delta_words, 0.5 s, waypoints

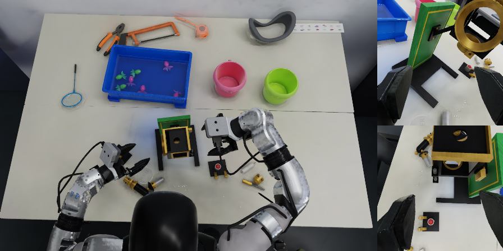R 60 840 266, -67 73 -11, -20 -3 98, 71. L -136 912 250, 76 27 59, 65 -34 -68, 65. Camera 1079, 1 94 35, 100 -1 0

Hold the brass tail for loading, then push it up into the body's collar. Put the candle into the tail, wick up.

R right 147 down 107 near 24 tipaway 11 ccw 15 tipright 28 close 15 L left 7 down 37 near 34 tipnear 24 ccw 25 close 1
